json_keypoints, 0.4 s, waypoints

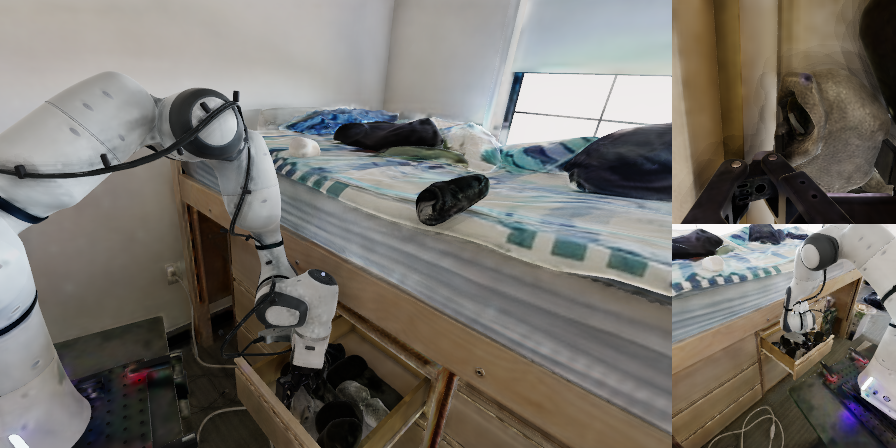R 448 -9 -551, -19 -3 -98, 95 23 -20, 63. Camera 201 -520 176, 50 77 -40, 85 -52 6
{"arm": {"points": [471.5, -5.2, -433.5, 408.6, -18.5, -543.0, 487.8, 0.5, -559.3]}}

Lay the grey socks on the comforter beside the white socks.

{"arm": {"points": [475.8, -6.8, -443.5, 442.5, -14.0, -559.2, 466.5, -8.5, -563.8]}}
